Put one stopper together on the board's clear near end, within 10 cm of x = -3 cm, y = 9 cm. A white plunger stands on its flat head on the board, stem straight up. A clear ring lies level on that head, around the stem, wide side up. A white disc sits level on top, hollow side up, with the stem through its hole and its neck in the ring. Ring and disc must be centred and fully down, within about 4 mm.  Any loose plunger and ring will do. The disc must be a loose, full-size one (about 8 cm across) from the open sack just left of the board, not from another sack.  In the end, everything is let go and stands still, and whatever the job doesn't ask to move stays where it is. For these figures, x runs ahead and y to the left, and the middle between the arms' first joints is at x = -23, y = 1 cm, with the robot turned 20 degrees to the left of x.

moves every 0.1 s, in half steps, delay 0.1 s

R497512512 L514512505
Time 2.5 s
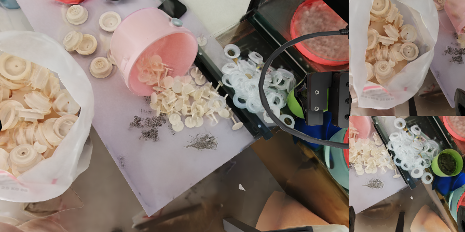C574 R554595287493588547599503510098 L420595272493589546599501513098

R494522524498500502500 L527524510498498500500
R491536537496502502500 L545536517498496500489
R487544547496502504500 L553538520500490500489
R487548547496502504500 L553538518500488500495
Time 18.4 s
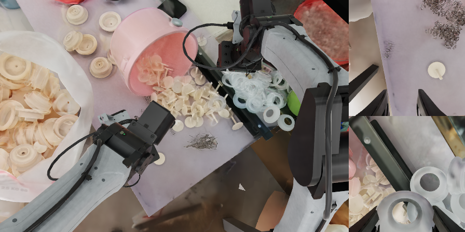C574 R529667329480596521598520500049 L468662271481598510586511550029

R471478454504502496490 L470436522507478492500
R470482448506504496490 L463434517502476494500
R465484433504502496490 L452428521502472494500
R471482454504502496490 L468438524507478492500
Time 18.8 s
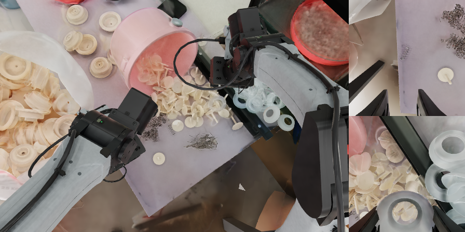C574 R524667318480596520598520501049 L461655272479598504580514558029

R471484456506502494490 L468442522506478494500
R467488452507504492490 L461444517504476494495
R456490437507502492490 L450440520504472496500
R467486460506504494490 L464448521506478494500
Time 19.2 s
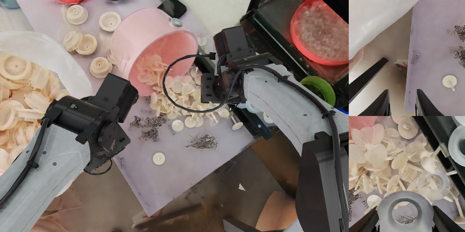C574 R517667308481596520598519502049 L453650273478597500573517566024

R469488462509506493490 L462456525506478494500
R465492457511506491490 L452462527504478496500
R454494443511504489490 L440466528502476496500
R467490462511506491490 L456474523502482498500
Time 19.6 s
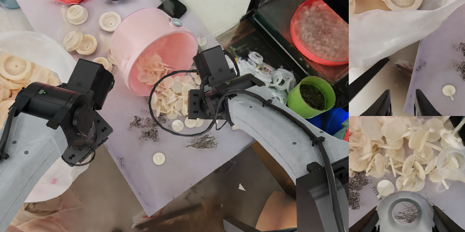C574 R510667298483596522599517503049 L445645276478598498565516575024

R468492468511508491490 L456490525500486498500
R462494465513508489490 L448500528498486500500
R449496452513506489490 L433504533498484500500
R464494467513506491490 L450498528500488500500
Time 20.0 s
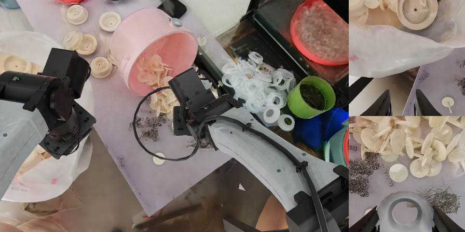C574 R502668289487596524599513504049 L437647278478597493558519580024

R468492472513510491490 L454506531502490500500
R462492469513510491490 L451516535504490500500
R447494456515508489490 L441528538502486500500
R466494471513508491490 L454516527502490502500
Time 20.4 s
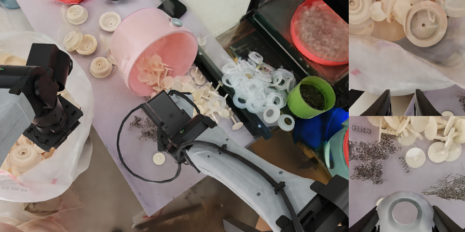C574 R493668282490596527599510505049 L430652282479597490552520583024

R474498476513510491490 L460526525
R474504476513510487490 L460540529
R470506472511506487490 L459550519
R473518480509506489490 L462558499494500500500
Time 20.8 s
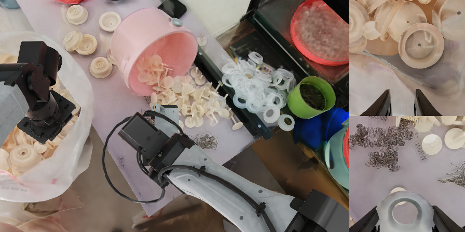C574 R488669276492595530600507504049 L425657287478597493550517585024

R478522494511508493490 L470552496
R480522501510506495490 L474546496
R482516503508506497490 L480534495
R492518505506504494490 L482528495
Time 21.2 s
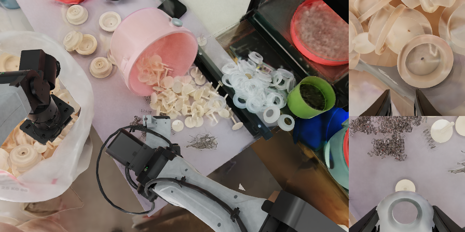C574 R485672272495595531600505503049 L421666287478597492550519584024

R493522508508504495490 L482522497
R495522510508502495490 L482522497
R500522506506502494490 L482520497
R504524504505500492490 L484518497
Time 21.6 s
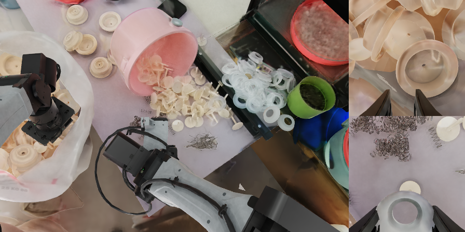C574 R483675272494595532600506501049 L420671287479597491551519584024

R506526502505500492490 L484518497
R508528503505500492490 L484518495
R508524501505500492490 L484514495
R508518501505500490490 L486508493
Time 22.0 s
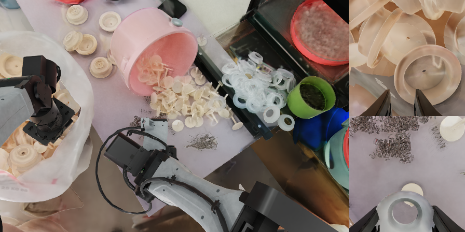C574 R483677273494594532600506501049 L419673287479597491551519584024

R508512503505500490490 L488502497
R508510503505500492490 L488502497
R508508505505500492490 L488502497
R508510505505500492490 L490502497
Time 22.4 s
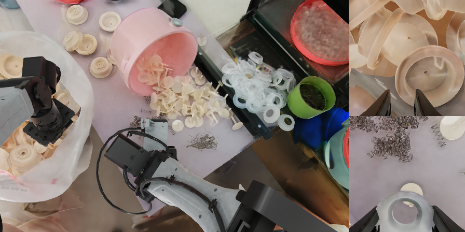C574 R483678272494594532600506501049 L419673287479597491551519584024

R506508502505500492490 L492500497
R502504502 L496500500
hold
hold
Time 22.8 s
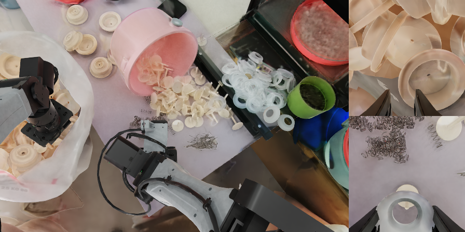C574 R484679273498594534600502502049 L418674287479597490550519584024

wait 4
R496498502
R496498502
R496496502
R498502500 L500502500
R498508496498500500490 L500504498
R498518494496500498490 L502506498498500500500
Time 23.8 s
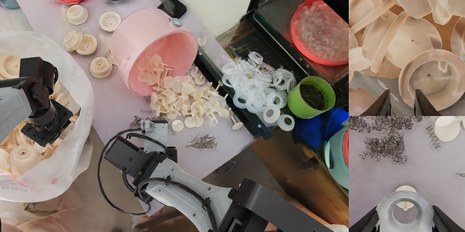C574 R484680273498594534600501501049 L418674287479597490550519584024

R499528492496500498490 L502508498
R498530496496500498490 L502514496496500500500
R496528500 L502516496496500500500
R496528500 L502518496496500500500
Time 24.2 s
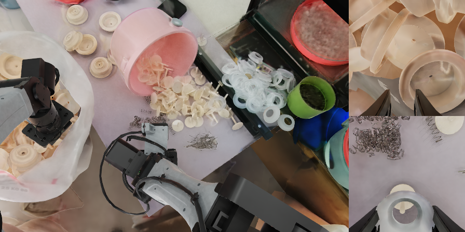C574 R485684271501595532600498501049 L418675286479597488550521584024

R494526500498500500490 L502516498496500502500
R498520498 L502510500
R496516500 L502510502
R492512503 L502510502500498500500
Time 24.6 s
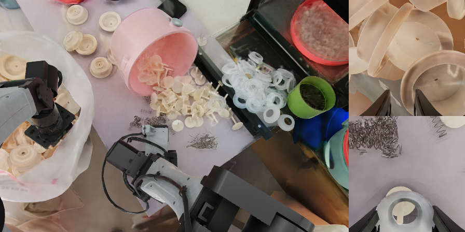C574 R485688271503595531600497501049 L417678285479597485550524583024

R492512503 L502512502
R492514503 L500514500498500500500
R492516503 L500514500
R494514504 L500514500498500498500
